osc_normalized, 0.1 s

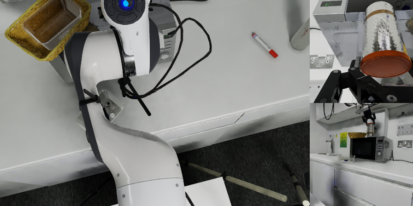R 646 -41 378, 57 -3 -82, 5 100 0, 77. Camera 140 -8 1050, 31 -7 -95, -22 -97 0

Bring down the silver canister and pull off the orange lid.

[-0.006, -0.001, 0.019, 0.000, 0.000, 0.000, -0.38]
